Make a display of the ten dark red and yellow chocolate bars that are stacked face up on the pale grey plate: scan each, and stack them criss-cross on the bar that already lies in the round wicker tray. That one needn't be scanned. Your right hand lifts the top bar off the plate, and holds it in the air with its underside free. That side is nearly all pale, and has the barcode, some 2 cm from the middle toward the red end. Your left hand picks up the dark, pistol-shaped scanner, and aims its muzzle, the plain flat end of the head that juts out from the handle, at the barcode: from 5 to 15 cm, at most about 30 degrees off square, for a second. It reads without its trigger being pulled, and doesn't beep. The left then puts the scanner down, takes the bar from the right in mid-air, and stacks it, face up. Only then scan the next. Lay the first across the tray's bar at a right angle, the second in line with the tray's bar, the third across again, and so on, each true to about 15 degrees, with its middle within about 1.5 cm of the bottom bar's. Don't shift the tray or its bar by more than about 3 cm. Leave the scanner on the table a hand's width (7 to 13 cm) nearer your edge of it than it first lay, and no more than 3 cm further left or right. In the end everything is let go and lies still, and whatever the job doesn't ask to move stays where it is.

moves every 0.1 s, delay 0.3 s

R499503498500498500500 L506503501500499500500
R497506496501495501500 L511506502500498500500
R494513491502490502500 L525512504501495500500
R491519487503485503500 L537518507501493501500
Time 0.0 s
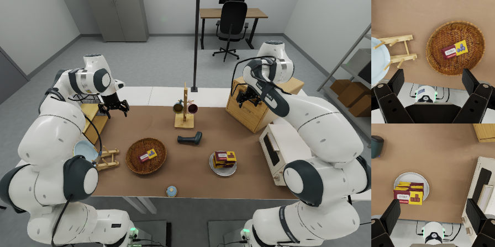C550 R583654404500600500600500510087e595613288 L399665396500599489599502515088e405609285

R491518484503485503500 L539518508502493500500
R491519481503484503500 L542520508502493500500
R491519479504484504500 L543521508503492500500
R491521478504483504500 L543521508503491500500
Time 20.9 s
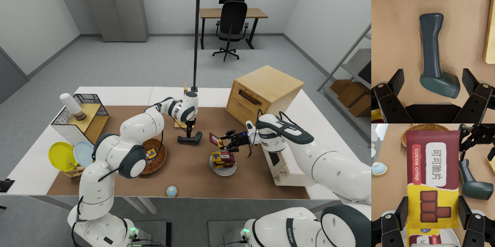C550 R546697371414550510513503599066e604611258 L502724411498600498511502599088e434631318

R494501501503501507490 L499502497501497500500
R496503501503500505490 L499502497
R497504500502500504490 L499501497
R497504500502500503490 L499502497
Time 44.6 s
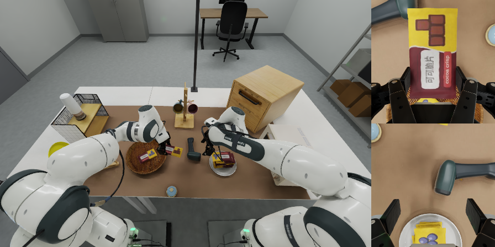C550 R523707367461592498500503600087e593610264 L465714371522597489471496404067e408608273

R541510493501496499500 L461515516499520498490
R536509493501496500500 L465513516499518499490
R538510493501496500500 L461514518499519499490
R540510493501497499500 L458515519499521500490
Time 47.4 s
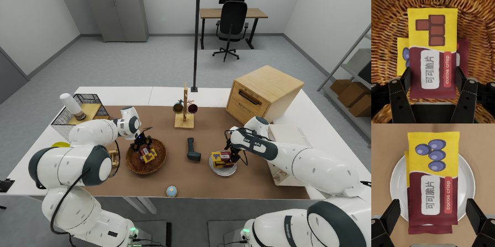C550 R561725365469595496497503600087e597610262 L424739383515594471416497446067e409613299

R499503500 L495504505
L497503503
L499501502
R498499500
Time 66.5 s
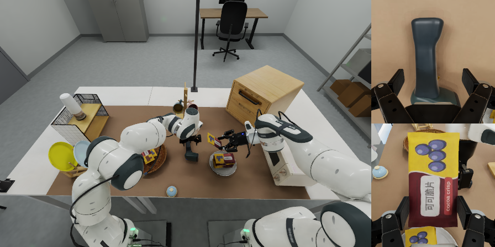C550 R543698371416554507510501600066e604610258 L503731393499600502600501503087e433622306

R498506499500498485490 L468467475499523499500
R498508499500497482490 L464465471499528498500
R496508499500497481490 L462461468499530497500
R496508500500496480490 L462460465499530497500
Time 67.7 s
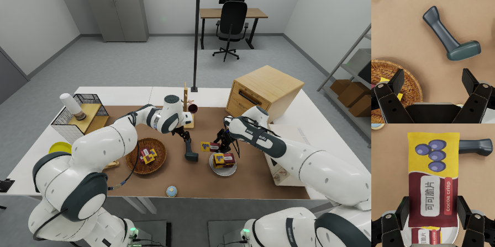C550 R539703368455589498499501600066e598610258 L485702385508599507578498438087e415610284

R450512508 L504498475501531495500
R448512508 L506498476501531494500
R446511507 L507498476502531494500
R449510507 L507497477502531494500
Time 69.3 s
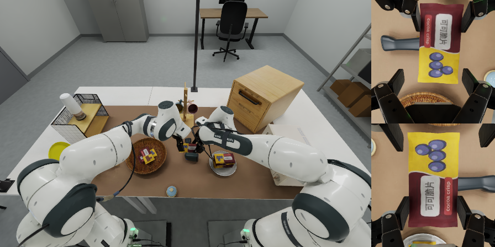C550 R507709371459591497498502600066e589610274 L491705373520598501505500400087e412608278

L503511491499503497500
L503509491499503497500
L502508492498503497500
L502506492498503498500
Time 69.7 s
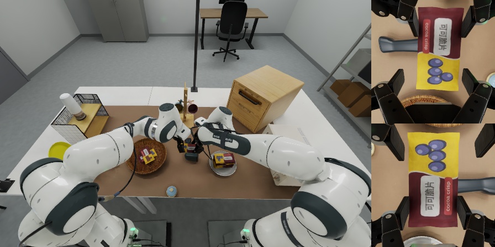C550 R506710371459591497498502600066e589611275 L492708373520598501505500400087e412608279

L502505492499503498500
L502504492499503498500
L502503492499503498500
L501503492499503498500
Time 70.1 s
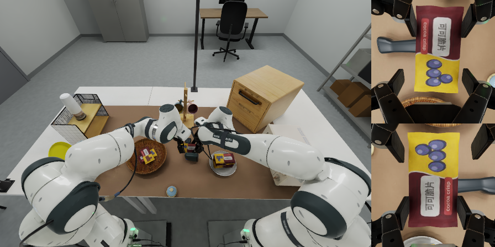C550 R506710371459591497498502600066e589611276 L492709373520598500505499400087e413608279

L501503493499502498500
L500502494
L500500496
L499499497
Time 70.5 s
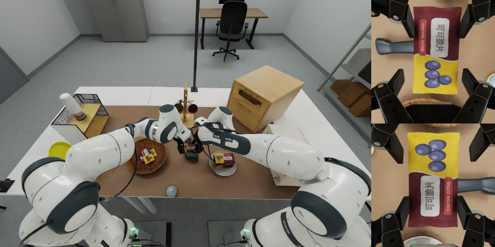C550 R506710371459591497498502600066e589611276 L493710372521598499503499400087e413609279

L499498498
L499497498
L499498499
hold
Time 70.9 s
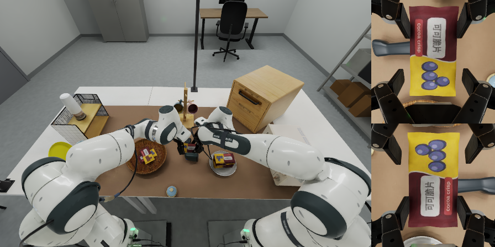C550 R506710371459591497498502600066e589611276 L493710372522598499502498400087e413608279

hold
hold
hold
hold
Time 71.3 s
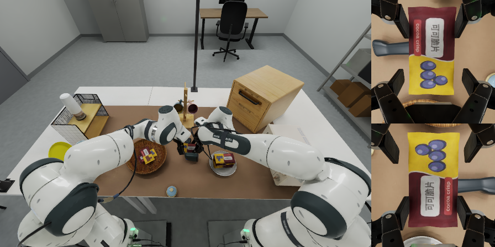C550 R506710371459591497498502600066e589611276 L493710371522598499502499400087e412608278

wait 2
L500500501500500500460
L500500501500500500460
L500500501500500500460
L500500500500500500460
L500501499499500500460
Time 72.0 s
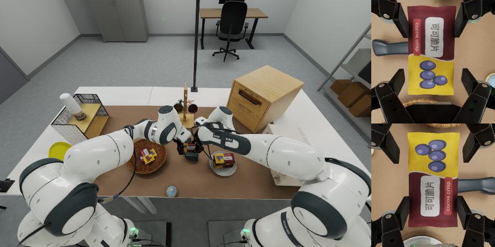C550 R506709371459591497498502600066e589611275 L492710371522597499502499400070e412608278

L500501499499500500460
L500501499499500500460
hold
hold
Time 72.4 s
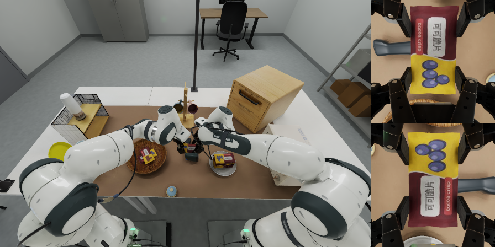C550 R507710371459591497498502600066e589611275 L492709371522597499502499400066e412608278

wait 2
R500499501501500500522
R500499501501500500522
R500499501501500500522
R500500501501500500515
hold
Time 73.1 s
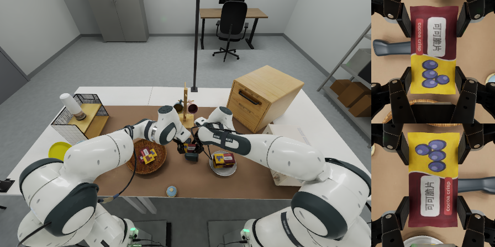C550 R507710371459591497498502600072e589611275 L493710371523597499502499400066e412608278

R500503501 L500498501
R500503500 L500497501
R500502500 L500497501
L500497501
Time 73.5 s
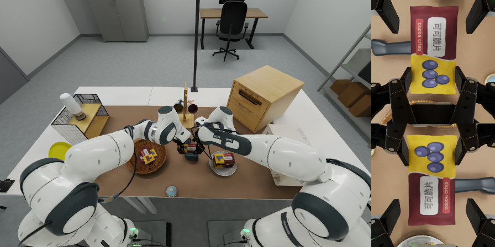C550 R507709371459591498498502600087e589610275 L492710371523597498503498400066e412608279

L500497501
L500498501
hold
R502496501 L492499501
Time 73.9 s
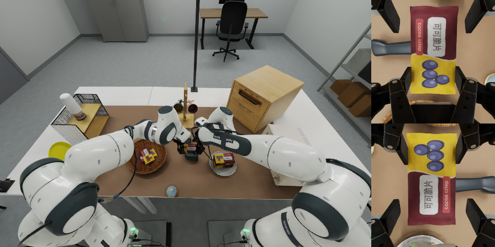C550 R507709371459591498498502600087e589610275 L493710371523597498502498400066e412608279

R504491501 L485499500
R513488500 L470501500501498500490
R522486499 L458503499501495500490
R527487497 L454505496501494500490
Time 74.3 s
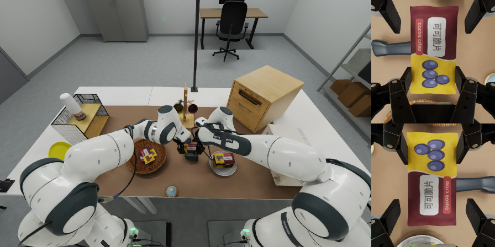C550 R507709371459591498498501600087e589610274 L492710371523597498502498400066e412608278

R535494494498499499500 L451508494502492499490
R540500491498498498500 L451511493502491499490
R544505489498498498500 L450513494503489498490
R534505490498498498500 L463511496504492498490
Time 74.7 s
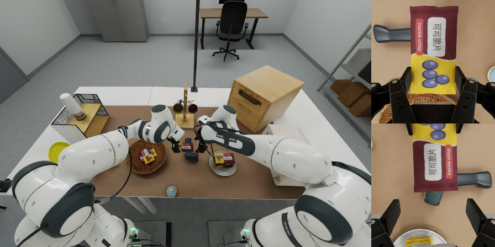C550 R513706372459591500499500600087e591610272 L481711373522598499507497400066e409608276

R534506489 L463511497504491498490
R536507489498498498500 L462512497504490498490
R541509489498498498500 L457514498504488498490
R534506490 L466512498504490498490
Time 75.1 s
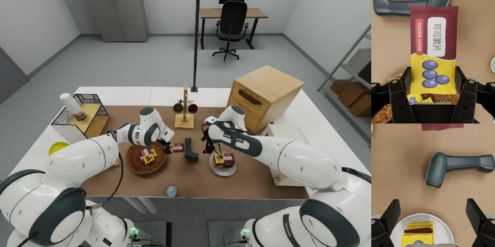C550 R524709371461592499498500600087e593610268 L467714373522597501517497401066e405607271

R534506490 L464512497504490498490
R536507489499498499500 L463512497504490498490
R541509488 L457513498504488498490
R533506489 L466511498504491498490
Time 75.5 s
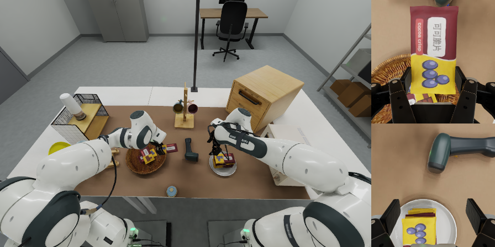C550 R533712370463593499498501600087e595610265 L457717373523597503525497403066e402607268

R534506489498498499500 L464511498504490498490
R535506490 L463512498504490499490
R540508490498498499500 L457514499504488499490
R532505491 L466511498504491499490
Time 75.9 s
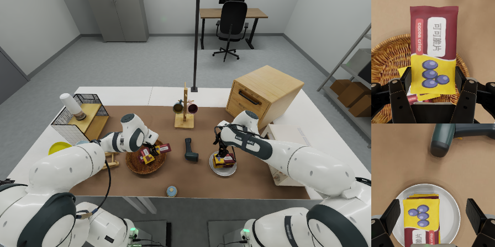C550 R543715368464593499497500600087e596610262 L445720373523597506534498406066e400608265

R533506490499498499500 L464512498504491499490
R533507490 L463514498504490499490
R536509489 L460515499505490499490
R532512491 L464520499504491499490
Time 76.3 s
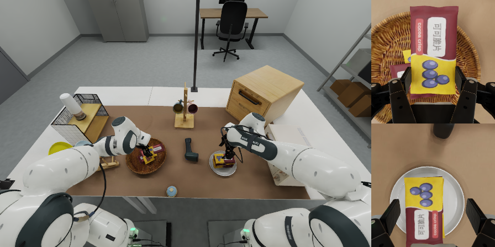C550 R553719367466594498496501600087e597610261 L434723374524597509543498410066e399608263

R526513492499499500500 L473522498504493499490
R520513494 L481523498504495500490
R513509496 L490519499503496500490
R508508499 L495519501503497500490
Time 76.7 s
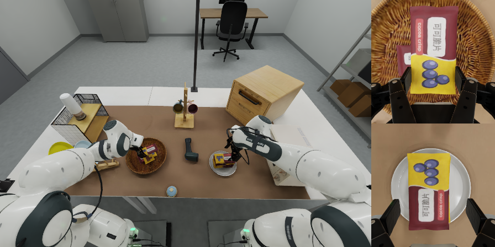C550 R563723365466594497495501600087e598610259 L423728374523596512551499414066e398608263

R504508500 L498518502502498499490
R503508501 L499518502
R502508502 L499517502
R501508503 L500516502
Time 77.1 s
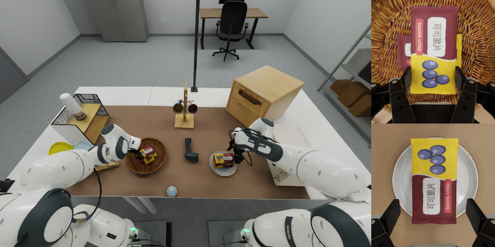C550 R565726363467594497495502600087e598610259 L421732374523596513553499415066e398608265

R500509503 L502516502
R500509503 L503516502503499500490
R499507503 L503514502503499500490
R499505503 L502511501
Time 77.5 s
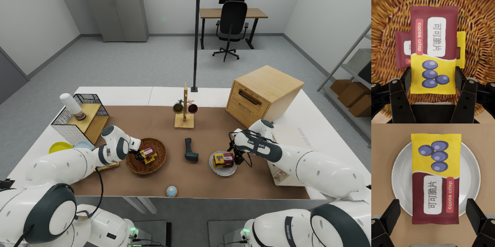C550 R566728363468595497495501600087e598610260 L420735374523596513553499415066e399608267

R498503503 L501508501
R498502503 L501506501
R498501503 L501505501
R498501503 L502505501
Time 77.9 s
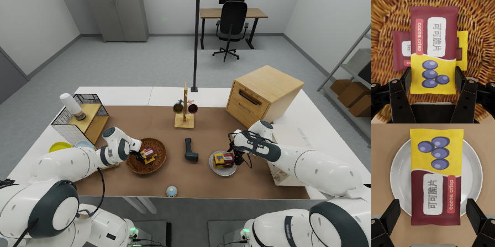C550 R566729363468595497494501600087e598610261 L420737374523596513553499415066e399608269

R498501503 L502504500
R498500503 L501503500
R498500503
R498499502
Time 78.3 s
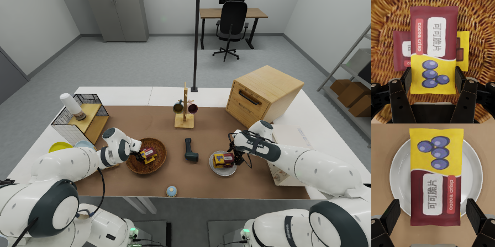C550 R566730363467594497494501600087e598610261 L421738374523596515553500415066e399608269

R498498502
R498498502
R498498501
hold
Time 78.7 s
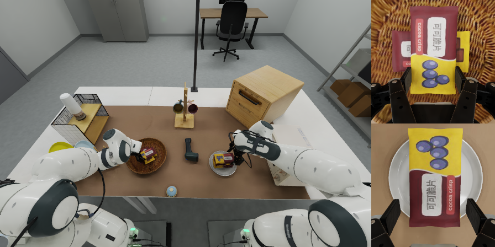C550 R566730363467594497495501600087e598610262 L421739374523596516554501416066e399608269

hold
hold
hold
hold
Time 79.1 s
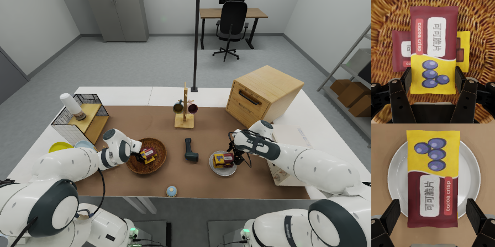C550 R566730364466594497495501600087e598610262 L421739374523596516553501415066e399608270

L500501501
hold
L499503501
L499504502
L499504502
L499503502
R500499499499500500460 L500502502500500500522
R500499499499500500460 L500501502500500500522
R500499499499500499460 L500501501500500500522
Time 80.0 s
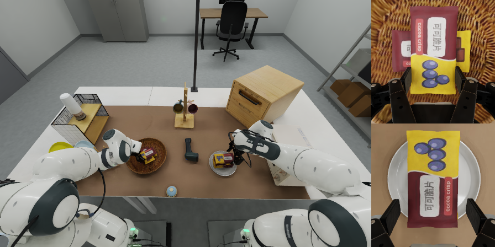C550 R566730364466594497494501600086e598610262 L420739374523596516553501415066e399608270

R501500500500500499460 L500500501500500500515
R501500500500500499460
R501500500500500499460
R501500500500500499460
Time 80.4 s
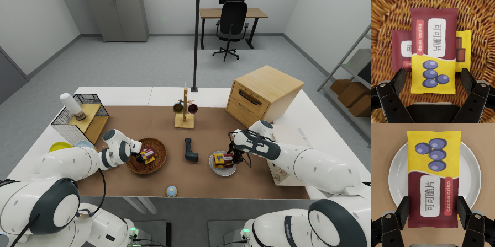C550 R566730364466594497494502600066e598610262 L420740374523596516553501415087e399608270

hold
hold
hold
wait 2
R500492499 L498489498
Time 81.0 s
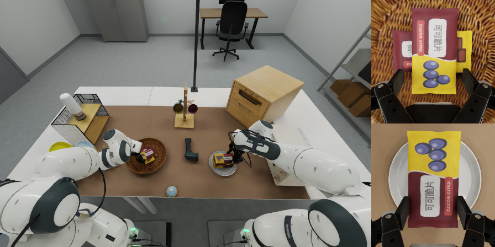C550 R566729364467594497494502600066e598610262 L420740374523596516553501415087e399608271

R499483499 L496478497
R497475500500501503490 L502468497499497501500
R495468501501502505490 L508460496497494501500
R493468501501502509490 L521465498496489502500
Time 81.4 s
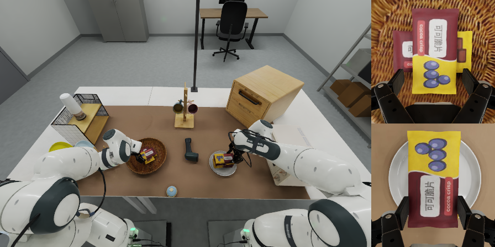C550 R566728364467594496494503600066e598610261 L421738375524596517553502415087e399608269

R491471501501503512490 L532473501495485503500
R490476500501503512490 L531484501494485504500
R488480501502503514490 L533491502493483504500
R486482501502502515490 L533495505493482505500
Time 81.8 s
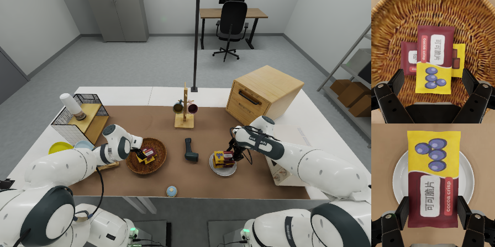C550 R564720365462592496497503600066e599610259 L428728377523596517560500420087e400608265

R485483502502501515490 L532498508493482505500
R485482502503501516490 L534499510492481505500
R485481503503501516490 L535500512492480505500
R485482503503501516490 L533499512492481506500
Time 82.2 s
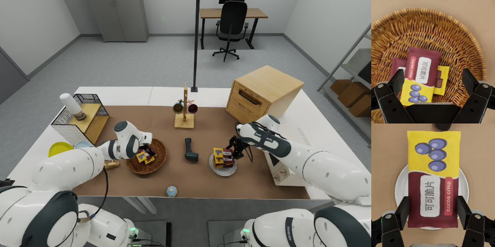C550 R561716366453588498501503600066e600610258 L440726378520597517570498429087e403608267

R486481503503501516490 L534499513493481506500
R485481503504501517490 L535498514493480506500
R486481503504502516490 L533498514493480506500
R486481504504502516490 L534498515493480506500
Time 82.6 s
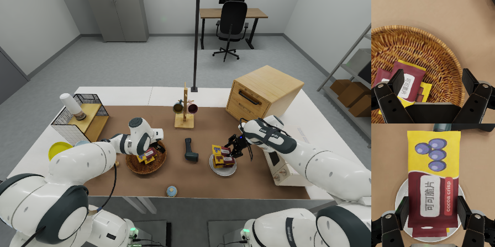C550 R557712367440580500503502600066e601610258 L455726381515598514582496443087e408608274

R486481503504502516490 L535498516493480506500
R486482503504502516490 L534498516494481506500
R487482503504502516490 L535498517494480506500
R487482503504502516490 L537497517494480506500
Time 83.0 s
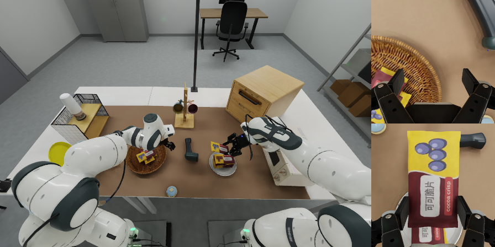C550 R553708368430572503506502600066e603610258 L468725384510599510591495458087e413609282

R487483503504502515490 L536497516495480505500
R487484503504502516490 L538497517495480506500
R488485503504503516490 L538497517495480506500
R489487503503503515490 L536496517495481506500
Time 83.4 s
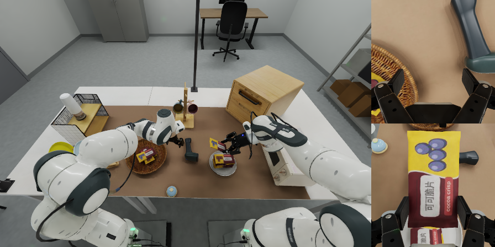C550 R549703369423563505509502600066e603610258 L479724386507600507596495472087e417611289

R493492502503502511490 L525497514496486505500
R494494502503502510490 L519497514497487505500
R494495502504502509490 L514496512498488505500
R494495501504502509490 L512495511498489506500
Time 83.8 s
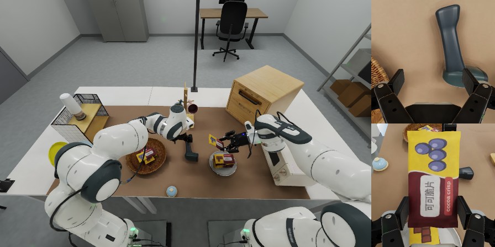C550 R546699371416553508511503599066e604610258 L492724389504600503599496488087e422615297

R496496501504501508490 L511494510499490506500
R497497500503501507490 L508494509499491505500
R498498501503501506490 L505495509499492505500
R498498501503501506490 L503495508499493505500
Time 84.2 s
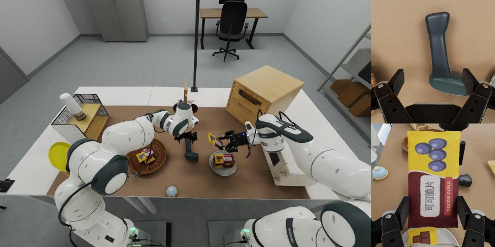C550 R544697371413548509512503599066e605610259 L498724391503600500600497496087e425618303

R498498501504501506490 L502495508500493505500
R498498501504502506490 L502495507500493505500
R498499501504502505490 L501495507500493505500
R499500500503501504490 L497494506500495505500
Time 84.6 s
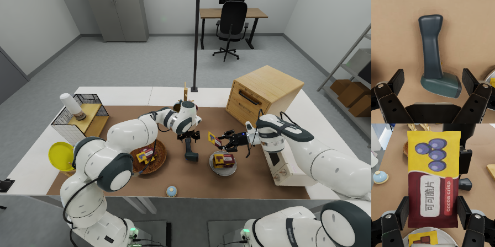C550 R543696371411545510512503599066e605610259 L501724392502600499600498500087e427620306

R500500500503501504490 L495494506501496504500
R501501500503501503490 L492494505501496504500
R501501500503501503490 L491495504501496504500
R501501500503501503490 L491495504501496504500
